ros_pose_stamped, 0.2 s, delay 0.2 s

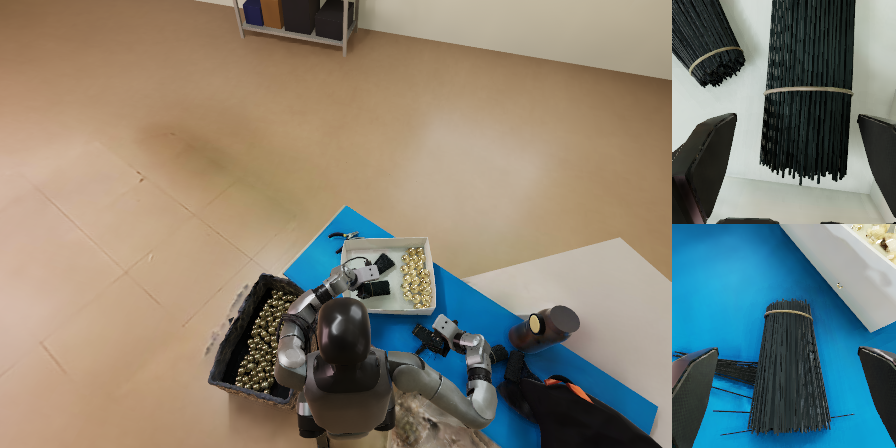R 140 -284 75, 42 50 -76, 76 -65 0, 78. L 310 -83 55, 8 -51 -85, -99 -16 0, 69. Camera -157 37 1233, 53 -2 -85, -3 -100 0
right_pose: {position: {x: 0.1399, y: -0.2845, z: 0.0750}, orientation: {x: -0.851, y: -0.391, z: -0.317, w: 0.148}}
right_gripper: {position: 0.0776}
left_pose: {position: {x: 0.3104, y: -0.0832, z: 0.0550}, orientation: {x: 0.733, y: -0.624, z: 0.204, w: 0.176}}
left_gripper: {position: 0.0688}

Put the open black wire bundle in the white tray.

right_pose: {position: {x: 0.1540, y: -0.2740, z: 0.0157}, orientation: {x: -0.851, y: -0.391, z: -0.317, w: 0.148}}
right_gripper: {position: 0.0719}
left_pose: {position: {x: 0.3083, y: -0.0660, z: 0.1120}, orientation: {x: 0.727, y: -0.617, z: 0.229, w: 0.196}}
left_gripper: {position: 0.0818}
